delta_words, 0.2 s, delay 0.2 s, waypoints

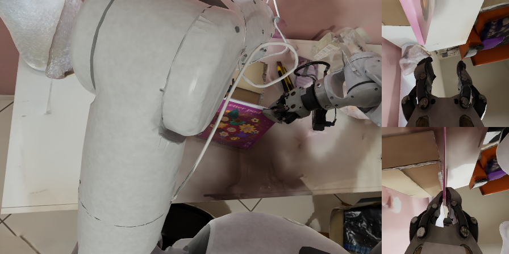R 352 693 253, -50 86 -7, -21 -20 -96, 4. L 51 622 269, -50 86 -15, -2 -18 -98, 54. Camera 927, 19 94 28, 98 -20 0

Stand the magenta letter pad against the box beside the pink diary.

R left 3 down 5 away 2 tipaway 0 close 4 L right 0 tipaway 0 open 1
